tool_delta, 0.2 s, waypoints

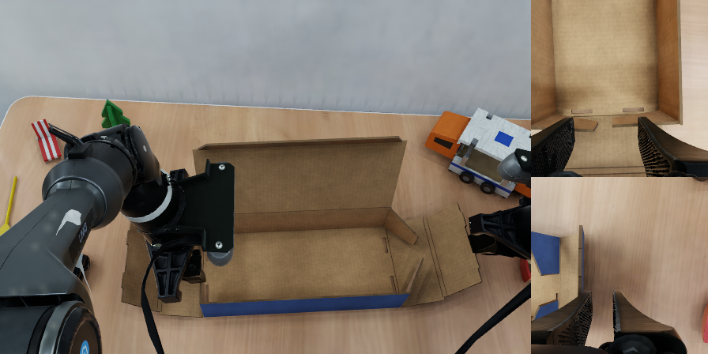R 284 590 293, -41 88 24, 91 41 6, 19. L -88 587 272, 24 97 1, 3 0 -100, 53. Camera 655, 0 83 56, 100 0 0

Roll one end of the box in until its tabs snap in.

R495475504514500503512 L501503506499501498499
